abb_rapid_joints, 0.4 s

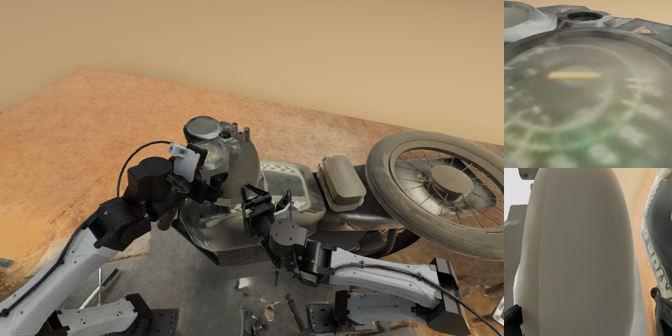R joints 70 66 52 13 44 91, 230 -12 1100, 89 45 -1, -2 0 -100, 80. L joints -44 65 80 -32 -10 -3, 281 83 1156, 80 -52 -28, -54 -84 0, 94. Camera -118 -8 1615, 66 -3 -75, -3 -100 2
T_ROB_R: MoveAbsJ [70.3,65.8,51.8,12.7,43.5,91.5], vmax, fine, tool0;
T_ROB_R: g_MoveTo 80.1;
T_ROB_L: MoveAbsJ [-43.8,65.5,80.3,-31.8,-10.4,-3.1], vmax, fine, tool0;
T_ROB_L: g_MoveTo 94.0;

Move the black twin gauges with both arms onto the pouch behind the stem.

T_ROB_R: MoveAbsJ [77.1,77.9,58.0,18.4,52.2,90.3], vmax, fine, tool0;
T_ROB_R: g_MoveTo 62.0;
T_ROB_L: MoveAbsJ [-34.4,55.7,73.0,-34.3,-1.6,0.0], vmax, fine, tool0;
T_ROB_L: g_MoveTo 75.5;
